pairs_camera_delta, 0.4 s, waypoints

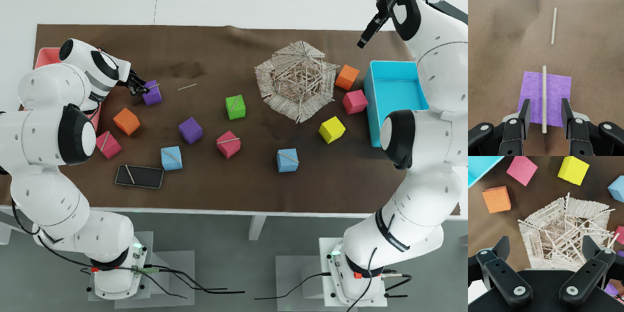R 407 -359 1090, -23 47 85, -60 62 -50, 88. L -334 -258 1314, 44 14 89, 44 83 -35, 37. Camera 1197, 1 -39 -92

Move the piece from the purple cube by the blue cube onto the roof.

R: rotation rx=+0.0 ry=+0.0 rz=-0.1 | L: position x=-2 y=+5 z=+12 rotation rx=+0.0 ry=-0.2 rz=+0.0 grip=-1
